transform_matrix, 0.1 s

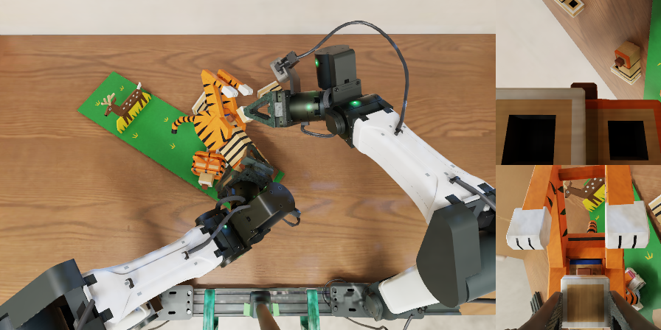R 375 18 221, 15 90 -41, 47 -43 -77, 30. L 296 41 163, 92 5 -40, -35 60 -72, 63. Camera 65 33 784, 33 -1 -95, -1 -100 0
right matrix: 0.870 0.470 0.152 0.375 0.074 -0.429 0.900 0.018 0.488 -0.772 -0.408 0.221; gripper: 0.030
left matrix: -0.200 -0.347 0.916 0.296 -0.802 0.596 0.051 0.041 -0.563 -0.724 -0.397 0.163; gripper: 0.063

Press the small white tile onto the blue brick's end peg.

right matrix: 0.867 0.474 0.152 0.380 0.078 -0.431 0.899 0.028 0.491 -0.768 -0.411 0.217; gripper: 0.000
left matrix: -0.200 -0.347 0.916 0.296 -0.801 0.596 0.051 0.041 -0.564 -0.724 -0.397 0.162; gripper: 0.023
